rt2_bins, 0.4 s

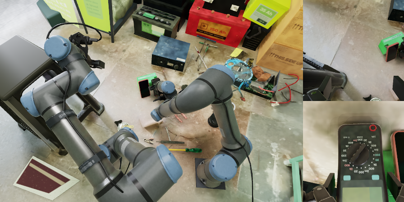R 603 46 77, 56 24 -79, -41 91 0, 77. L 377 361 530, 51 2 -86, 0 -100 -2, 88. Camera -159 45 1177, 49 2 -87, 7 -100 2

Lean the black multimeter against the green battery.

0 124 126 135 126 133 128 36 128 128 128 128 128 128 0
